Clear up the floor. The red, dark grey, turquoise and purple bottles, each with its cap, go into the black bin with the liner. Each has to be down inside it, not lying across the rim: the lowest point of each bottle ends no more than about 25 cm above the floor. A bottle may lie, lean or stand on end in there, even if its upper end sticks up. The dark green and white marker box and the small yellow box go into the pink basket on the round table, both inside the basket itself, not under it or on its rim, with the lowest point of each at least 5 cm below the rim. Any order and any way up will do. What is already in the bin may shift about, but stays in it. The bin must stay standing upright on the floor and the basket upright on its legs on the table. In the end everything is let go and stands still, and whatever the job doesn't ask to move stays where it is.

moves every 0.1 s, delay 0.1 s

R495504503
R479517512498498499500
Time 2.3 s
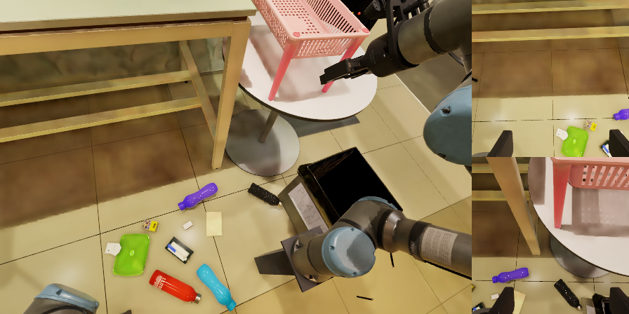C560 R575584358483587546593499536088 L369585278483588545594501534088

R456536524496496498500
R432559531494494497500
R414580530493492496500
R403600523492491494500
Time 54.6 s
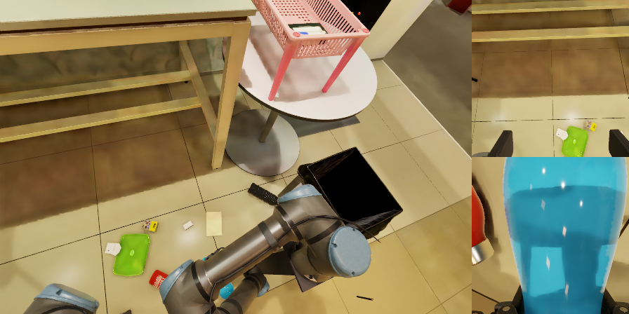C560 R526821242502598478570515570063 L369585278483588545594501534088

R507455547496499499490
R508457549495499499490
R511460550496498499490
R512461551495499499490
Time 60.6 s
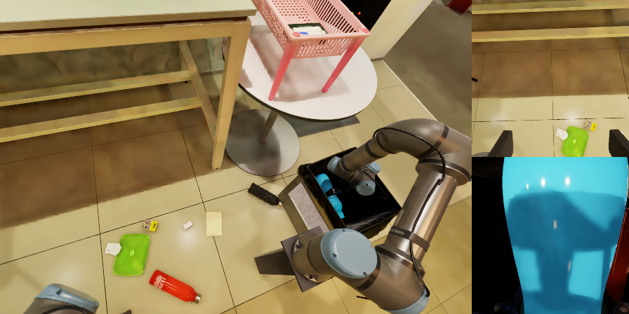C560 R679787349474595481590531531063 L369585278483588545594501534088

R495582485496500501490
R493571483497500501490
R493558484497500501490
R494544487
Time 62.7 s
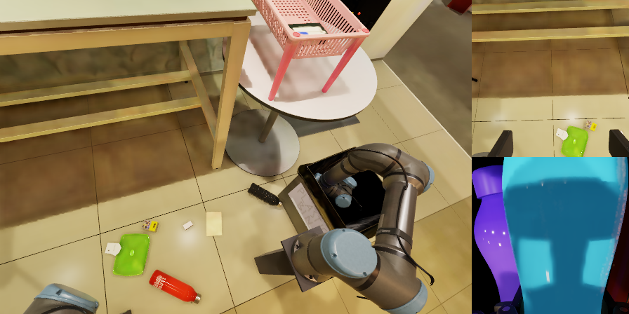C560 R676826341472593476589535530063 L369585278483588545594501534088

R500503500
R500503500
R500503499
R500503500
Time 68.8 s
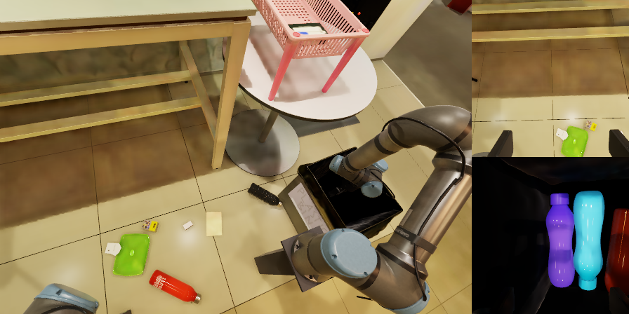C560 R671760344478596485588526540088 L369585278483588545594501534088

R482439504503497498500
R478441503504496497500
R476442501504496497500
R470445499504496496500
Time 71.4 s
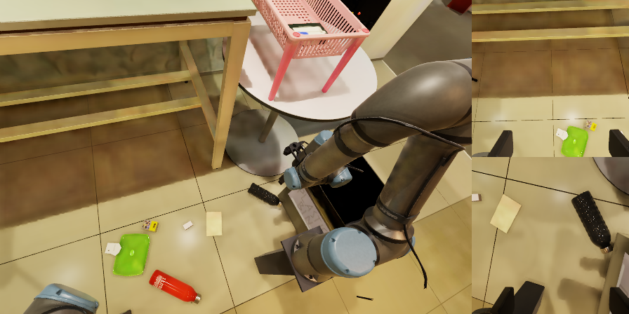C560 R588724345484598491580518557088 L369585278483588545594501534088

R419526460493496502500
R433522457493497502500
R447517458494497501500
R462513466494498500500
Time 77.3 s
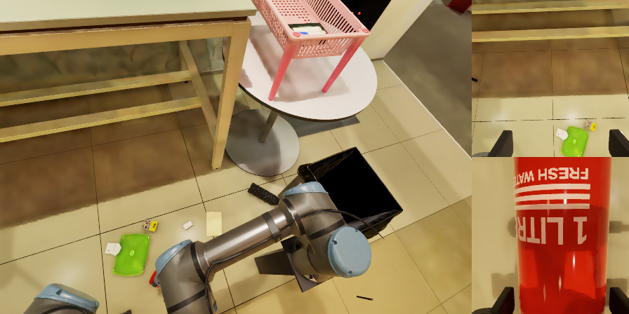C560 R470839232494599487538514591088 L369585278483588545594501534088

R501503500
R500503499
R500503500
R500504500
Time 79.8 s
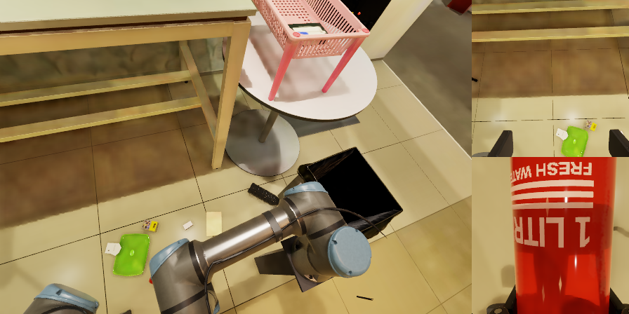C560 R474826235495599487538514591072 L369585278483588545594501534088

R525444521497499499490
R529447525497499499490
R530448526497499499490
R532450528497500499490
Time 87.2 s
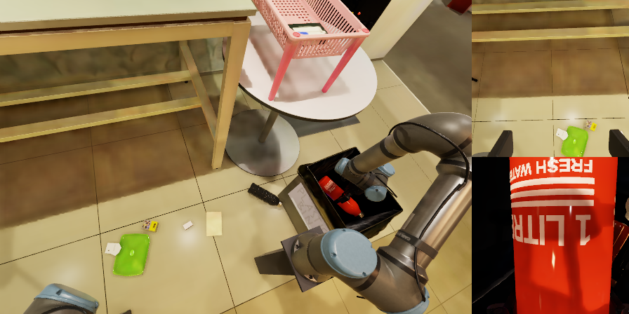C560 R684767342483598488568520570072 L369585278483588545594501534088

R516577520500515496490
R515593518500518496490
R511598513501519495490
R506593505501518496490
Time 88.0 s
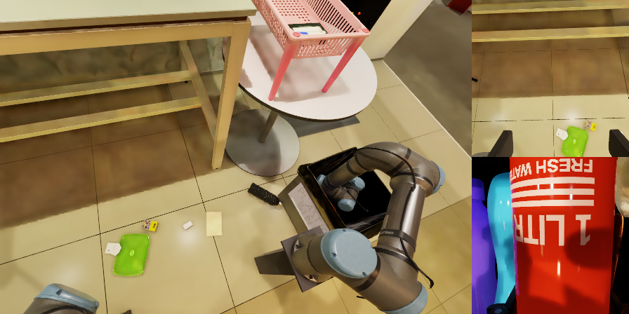C560 R690819349489599495590512543072 L369585278483588545594501534088

hold
hold
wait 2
R500499500500500500515
R500499500500500500515
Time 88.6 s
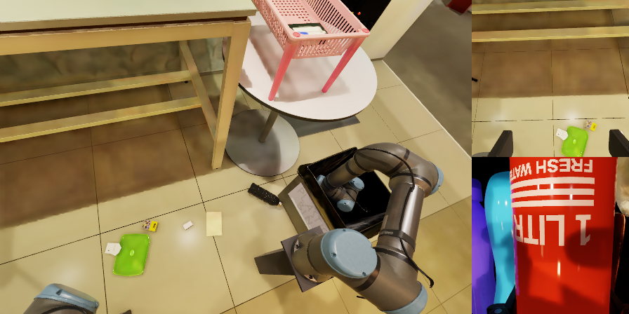C560 R690820349489599495590512542072 L369585278483588545594501534088

R500499500500500500515
R501498501500500500511
R501492501
R502486501
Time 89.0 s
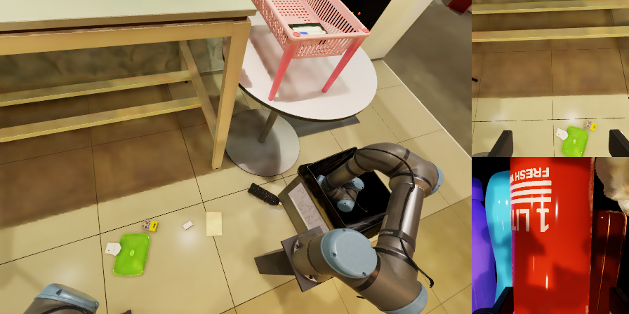C560 R690819349489599495590513542087 L369585278483588545594501534088

R501472501
R501462502
R499447502
R498440502
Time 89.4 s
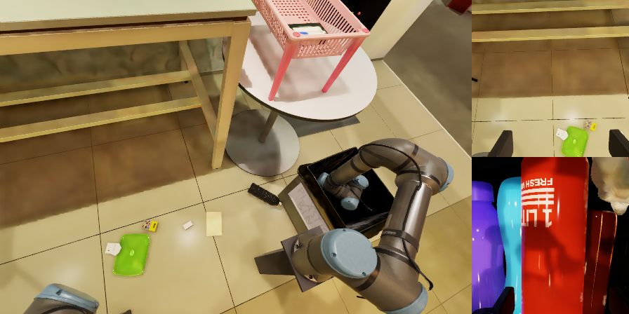C560 R690809349489599495590513542087 L369585278483588545594501534088

R495435502501501500500
R493435502
R489436502502502500500
R487436502502501499500
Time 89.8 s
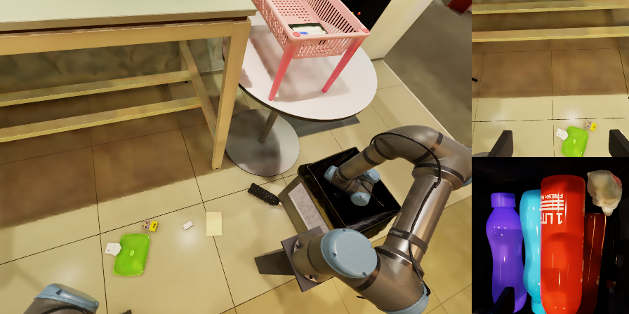C560 R689787349488599496590512541087 L369585278483588545594501534088

R483437501503502499500
R481437501503501499500
R478438500503502499500
R476439500503501499500
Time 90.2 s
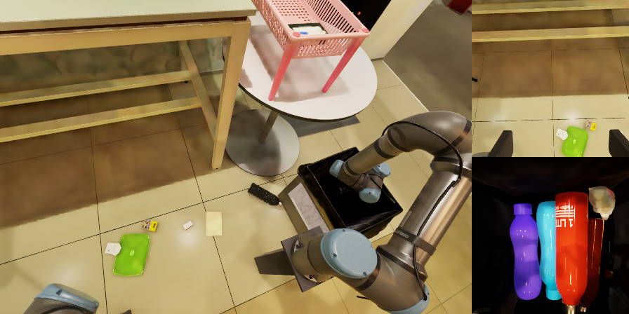C560 R682764349489599499591510540087 L369585278483588545594501534088

R473441499503502498500
R471442499503502498500
R469443498503502498500
R468444498503502498500
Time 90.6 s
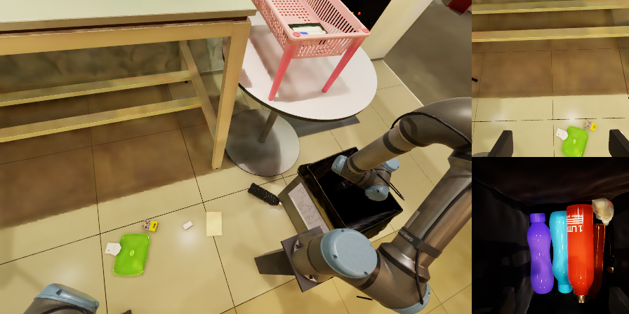C560 R673743349491600503592507538087 L369585278483588545594501534088

R465445497504502498500
R464447497504502498500
R462448497504502497500
R460449497503502497500
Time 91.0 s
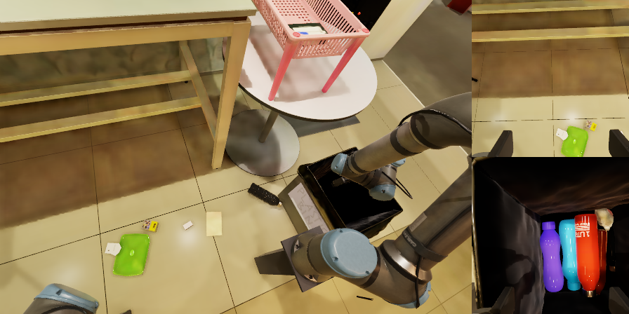C560 R660723347494600508593503536087 L369585278483588545594501534088

R457452496503502497500
R455454495504502497500
R457461495504502497500
R460466494504502497500
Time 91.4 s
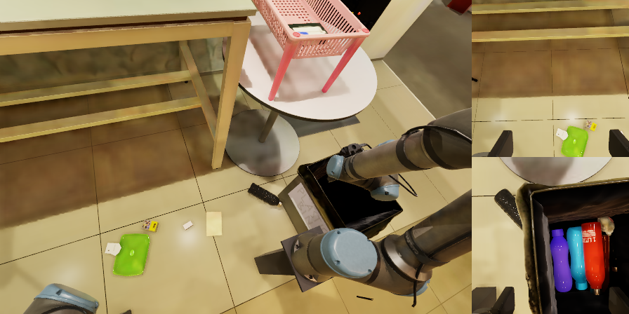C560 R645706346498599512594498533087 L369585278483588545594501534088

R469476495502501497500
R475481495502501497500
R487491497
R494496498
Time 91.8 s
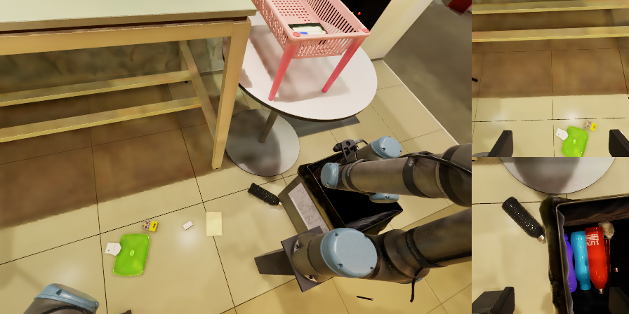C560 R634697344501599516595494531087 L369585278483588545594501534088

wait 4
R498502501499498500500
R492505505499495499500
R482511512498490498500
R471517517498485496500
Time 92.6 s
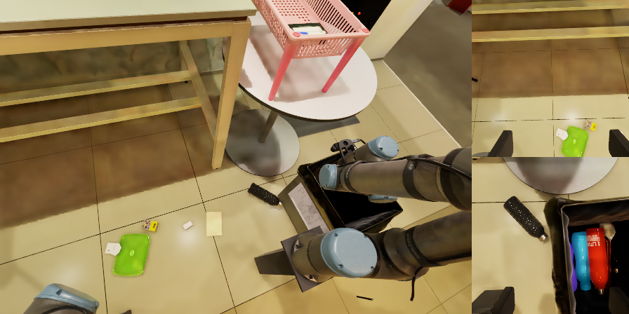C560 R631698345502599515594493535087 L369585278483588545594501534088

R461523520497480494500
R451528521497475493500
R442532520496471492500
R434536518496468491500
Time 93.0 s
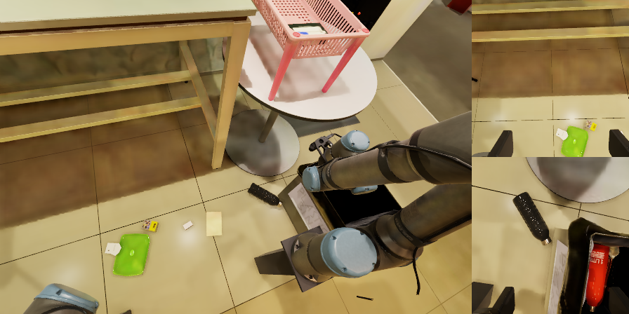C560 R617706351506599512581488557087 L369585278483588545594501534088

R429538513497466490500
R425540506498464489500
R424541498498462489500
R424542491499461488500
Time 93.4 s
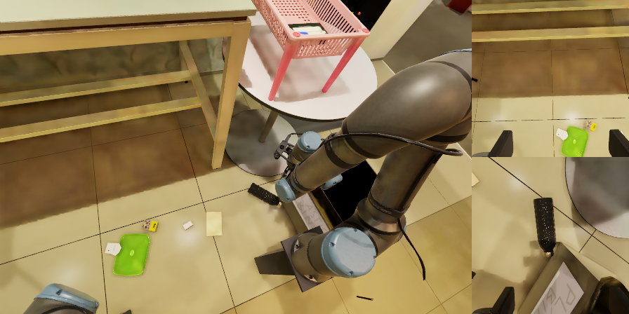C560 R591720355513598513548483586087 L369585278483588545594501534088

R427542484500461488500
R431540479501462489500
R437537475502464489500
R445534472503466490500
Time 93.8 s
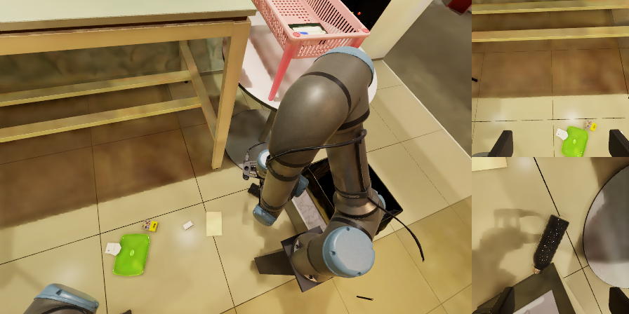C560 R565735349519596521500479598087 L369585278483588545594501534088

R453531471503468491500
R461528472503471492500
R468523475503475493500
R475518478503479494500
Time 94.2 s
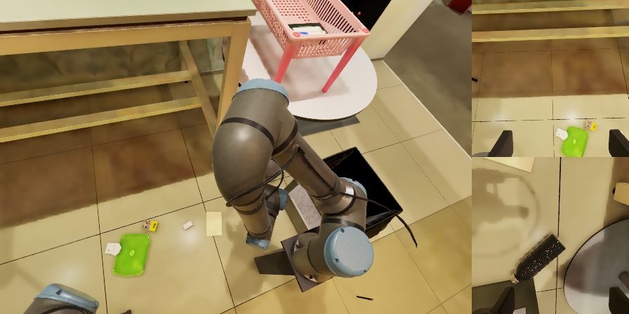C560 R549745339519593532460477589087 L369585278483588545594501534088

R482513484502485496500
R489508490501491498500
R496504496501496499500
R499501499
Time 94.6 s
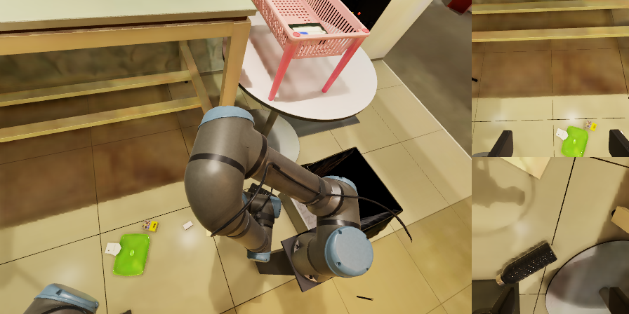C560 R543750333518591538445478580087 L369585278483588545594501534088

hold
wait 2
R501504502499501501500
R502515508499506503500
R505530517498512505500
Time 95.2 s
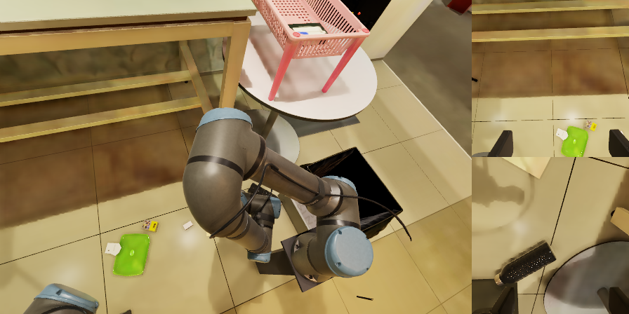C560 R543750334517591538445477580087 L369585278483588545594501534088

R510546527497518508500
R518558536497523511500
R529569542497527513500
R540576544498529514500
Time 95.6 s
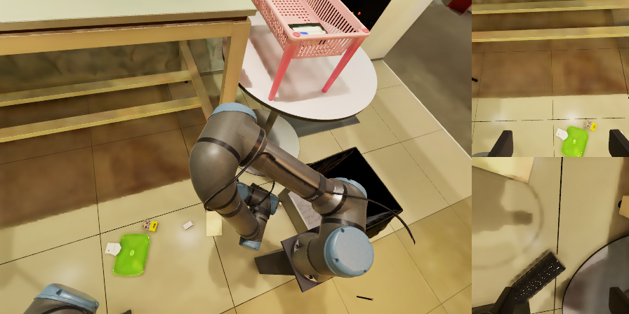C560 R547767344515594531467475591087 L369585278483588545594501534088

R552580542499530515500
R562580537501530516500
R569577529502530516500
R571571520503528514500
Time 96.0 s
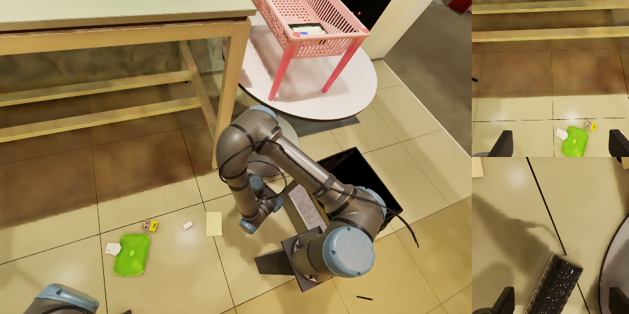C560 R566795359508596526507473596087 L369585278483588545594501534088

R568562510504524512500
R560550502504520510500
R548538497504515508500
R529523496502510505500
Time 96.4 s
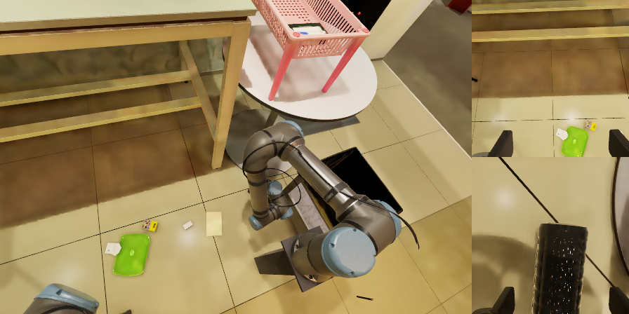C560 R589816363501596529539472588087 L369585278483588545594501534088

R513511498501504502500
R503502499
hold
hold
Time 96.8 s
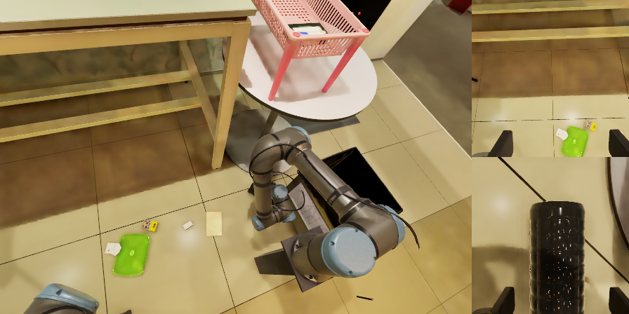C560 R594820362500595531545472585087 L369585278483588545594501534088

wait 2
R499506501
R500512503
R500517504500501500500
R500517504
R500517504
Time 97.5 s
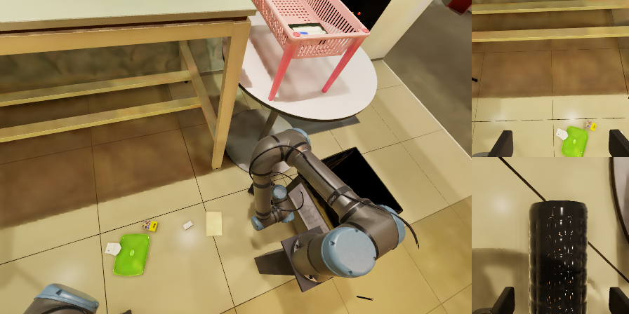C560 R594824363500595531545472585087 L369585278483588545594501534088

R500516505500501500500
R501515504
R500514503
R501511502
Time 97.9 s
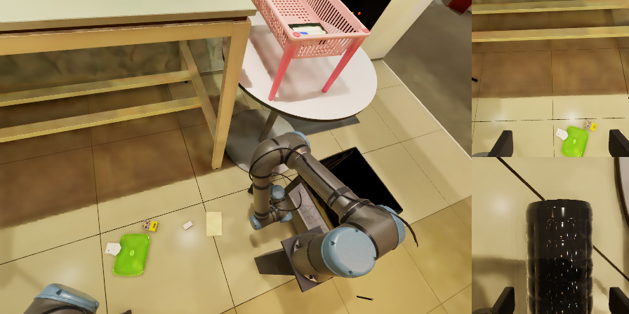C560 R594830365500595531546472584087 L369585278483588545594501534088

R500510503
R501510503
R500510503
R501509502
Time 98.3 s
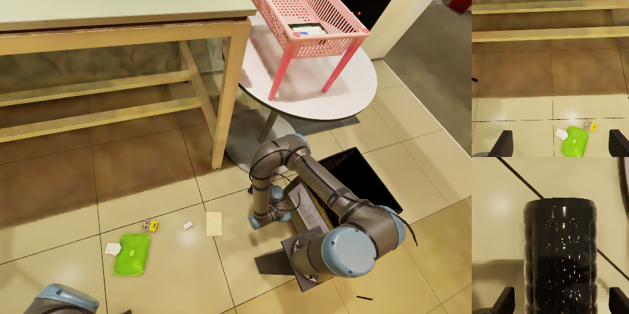C560 R594833366501595531546472584087 L369585278483588545594501534088

R500508502
R500508502
R500507502
R500506501
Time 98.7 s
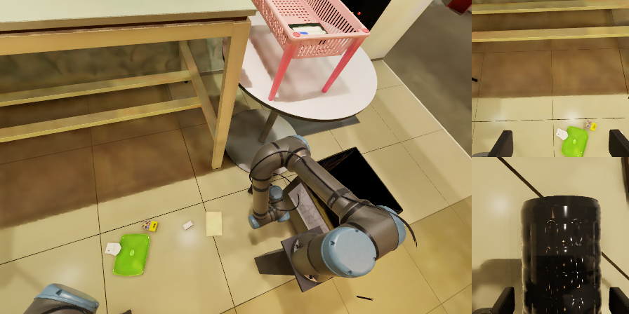C560 R594836367501595531546472584087 L369585278483588545594501534088

R501506501
R500505501
R500505501
R500504501
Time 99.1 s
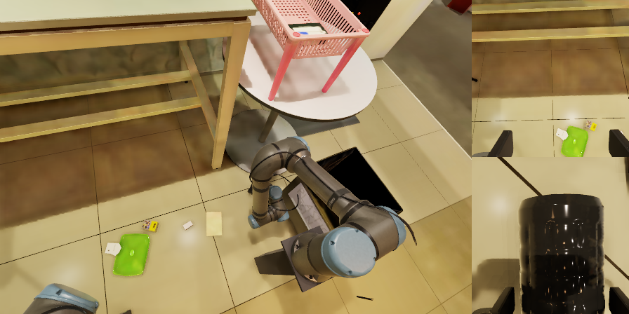C560 R594838367501595531546472584087 L369585278483588545594501534088

R500504501
R500503501
R501504500
R501503500
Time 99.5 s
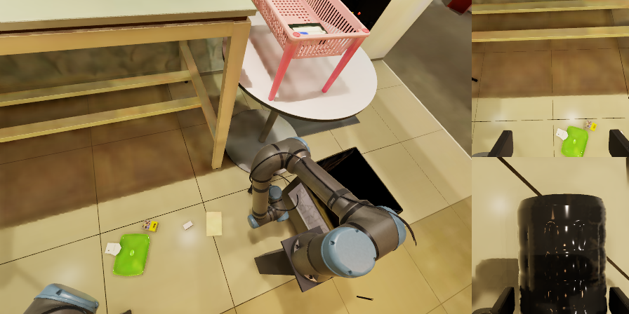C560 R594839368501595531546472584087 L369585278483588545594501534088

R501503500
R500503501
R500504501
R500504501
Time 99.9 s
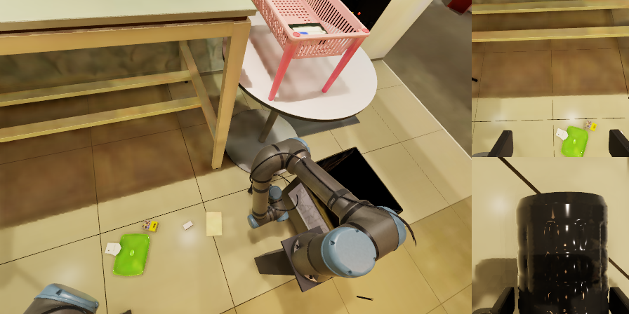C560 R594840368501595531546472584087 L369585278483588545594501534088

R500502500
R500501500500501500460
R500499499500501500460
R500498499500501500460
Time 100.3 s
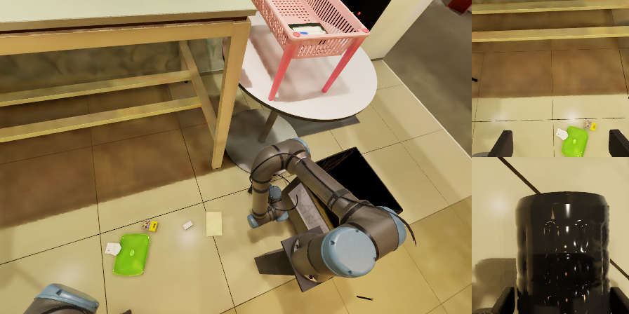C560 R594841368501595531546472584081 L369585278483588545594501534088

R501498500500500499470
R500498501500500500470
R500499502500500500470
hold
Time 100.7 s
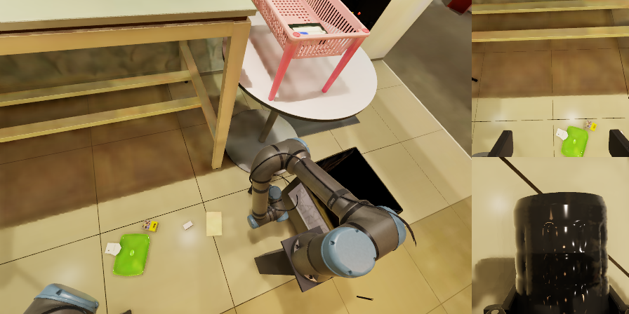C560 R594840368501595531547472584076 L369585278483588545594501534088

R499499502
R499499502
hold
hold
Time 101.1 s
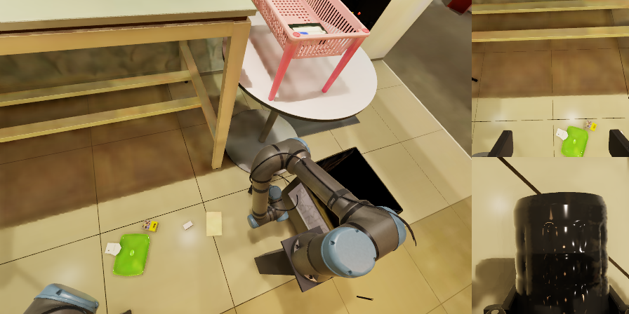C560 R594840368501595531547473584076 L369585278483588545594501534088

R500494500
R499487500
R497471498
R495461496502500499490
R489448489503501498490
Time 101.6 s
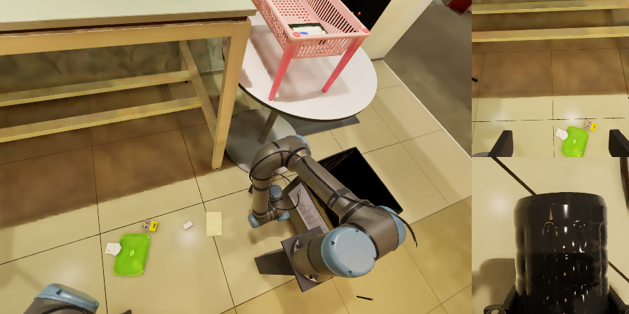C560 R594834367501595531547472584075 L369585278483588545594501534088

R484443484505502497490
R478440478505503497490
R476441476505503498490
R476441477503503498490
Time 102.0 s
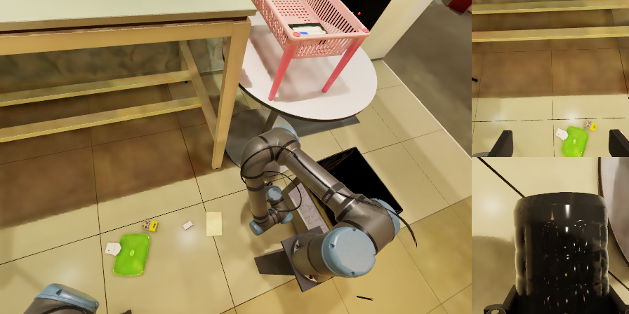C560 R588814361505593536548466581075 L369585278483588545594501534088

R479439479501503499490
R484436486499503500490
R488434489497503502490
R494432494495503502490
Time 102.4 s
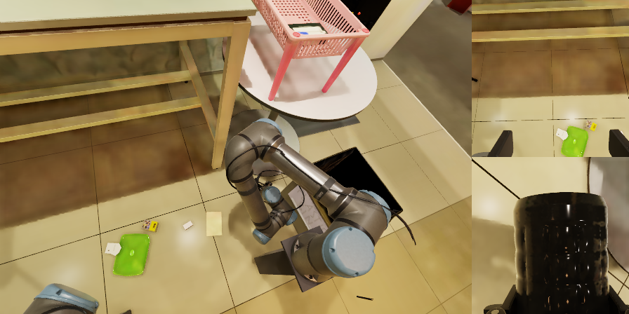C560 R581792354507593536550465579075 L369585278483588545594501534088

R497433495493503503490
R502433498492503503490
R504433499491503504490
R509433498491503505490
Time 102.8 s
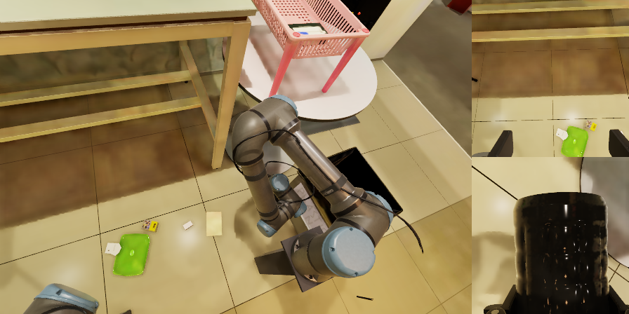C560 R580768353506596528554474580075 L369585278483588545594501534088

R511433497491502506490
R516435495491502506490
R519435494491502506490
R525438489492502507490
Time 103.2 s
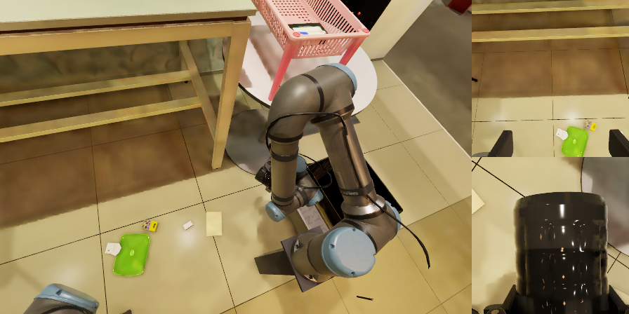C560 R585744352500599516558487580075 L369585278483588545594501534088

R529441486493501507490
R534446481494501508490
R537449479495501509490
R541453474496501510490
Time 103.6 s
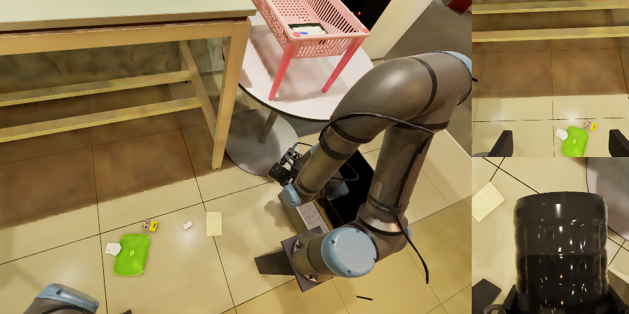C560 R596723346491599507560499580075 L369585278483588545594501534088

R543456473497500510490
R546459472498500511490
R546460472499499511490
R547460472501499512490
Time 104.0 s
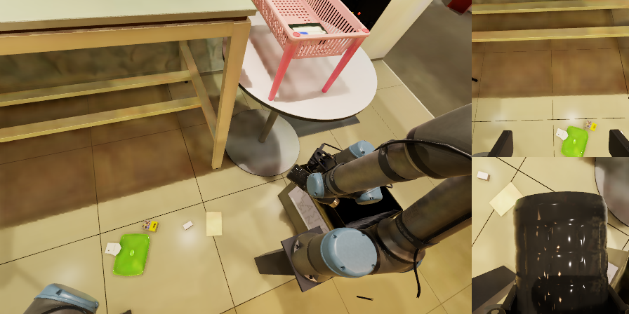C560 R612707337478598503560510580075 L369585278483588545594501534088

R546461473502499513490
R543465476502499513490
R538468478502499512490
R529475483502499509490
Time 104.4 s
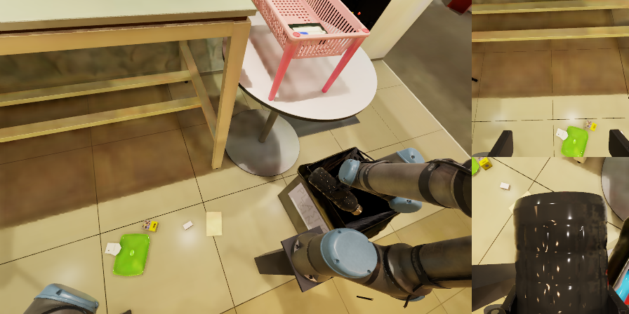C560 R628694327463593504556518581075 L369585278483588545594501534088

R523480486503500508490
R512490494502500504490
R505495497
R500500501
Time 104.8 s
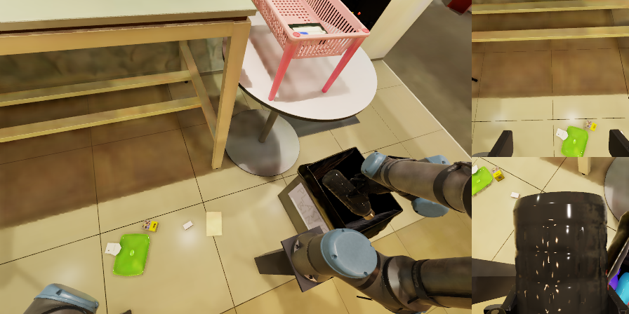C560 R635688323456589506554521581075 L369585278483588545594501534088

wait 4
R501501502
R505504507499501501490
R510509514498501501490
R516516521496502501490
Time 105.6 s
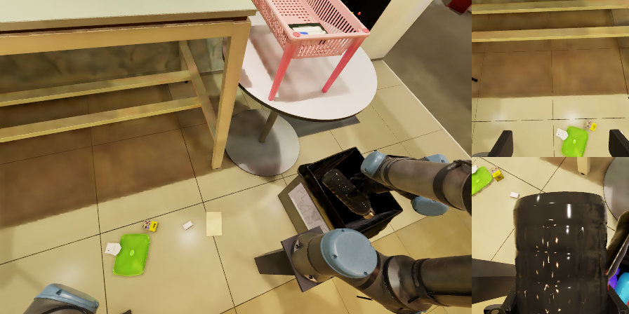C560 R636688324456589506555521581075 L369585278483588545594501534088

R520524527496502501490
R525533532495503502490
R528543535495504502490
R529553536493505502490
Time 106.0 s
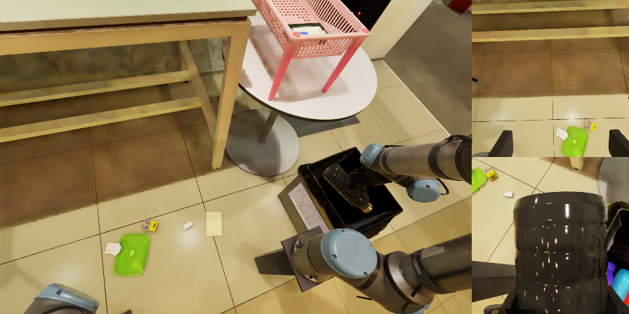C560 R644697334454589503556526578075 L369585278483588545594501534088

R530564535493505502490
R529574532493505503490
R527584527493505503490
R523592521492505503490
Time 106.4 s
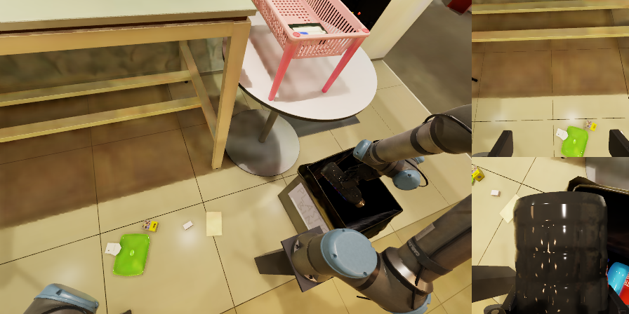C560 R655721347452588498560534572075 L369585278483588545594501534088

R519599514492504503490
R515602505492504503490
R509602498493504503490
R504600491493505502490
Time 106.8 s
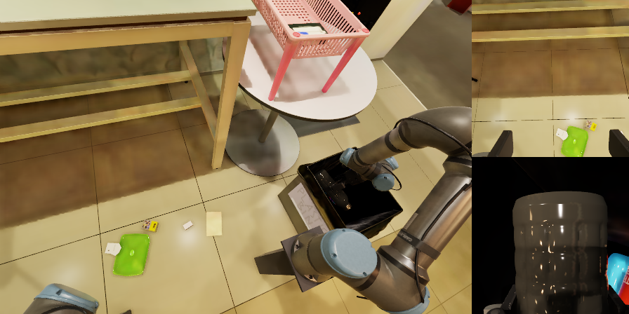C560 R661756352449586493562543565075 L369585278483588545594501534088

R499594486494504502490
R496586481494504502490
R493574480495503502490
R492562480496502501490
